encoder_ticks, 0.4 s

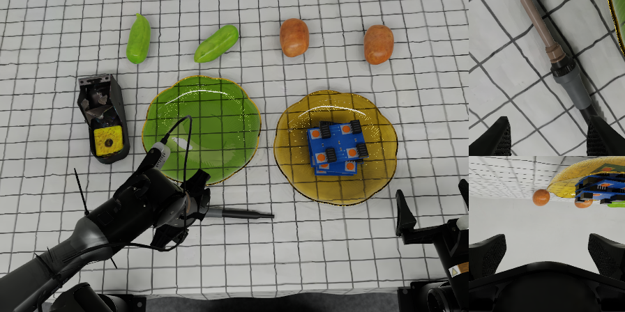R joints 6 -1 5 0 16 -2, 180 -279 131, 96 9 -26, -11 99 -5, 100. L joints -44 74 -46 0 59 -101, 165 138 105, 10 -7 -99, 82 -56 12, 43. Camera -1 26 861, 34 4 -94, -3 -100 -5
2111,2042,2107,2045,2235,2025,100,1553,2886,1519,2052,2717,903,43

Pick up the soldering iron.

2111,2042,2107,2045,2235,2025,100,1629,2979,1495,1962,2686,832,42
